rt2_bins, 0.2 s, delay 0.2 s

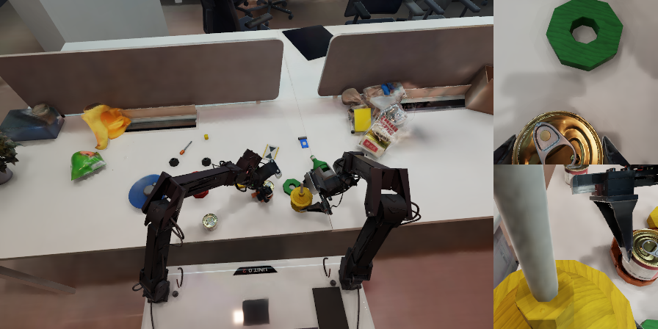R 248 -180 96, -13 87 -48, 99 14 0, 74. L 334 -73 53, 19 -55 -81, -95 -33 0, 54. Camera -153 14 913, 57 -2 -82, -6 -100 -2

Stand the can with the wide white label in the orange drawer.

0 128 128 128 128 128 128 161 128 128 126 128 128 128 218
